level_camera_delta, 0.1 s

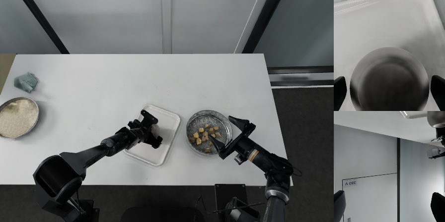R 183 695 245, -63 30 71, -75 -4 -65, 99. L -83 884 295, 29 88 38, 79 0 -61, 99. Camera 926, -1 91 41, 100 1 0

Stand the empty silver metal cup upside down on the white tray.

R500500500500500500501 L500489500501500499501
